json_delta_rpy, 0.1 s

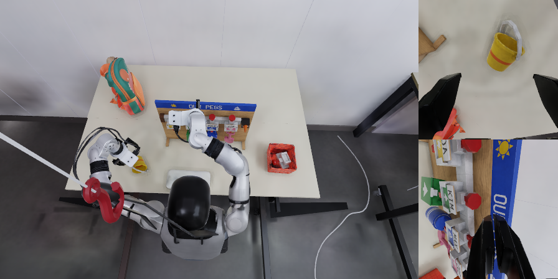R 387 34 328, 69 18 -71, 71 2 70, 0. L 269 302 150, 14 -18 -97, -78 59 -22, 80. Camera -107 -45 1069, 46 1 -89, 4 -100 1

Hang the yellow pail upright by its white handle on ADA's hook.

{"left": {"position": {"x": 1.7, "y": -2.0, "z": 0.9}, "rotation": {"roll": 2.5, "pitch": 0.2, "yaw": -3.5}, "grip": 0.99}}
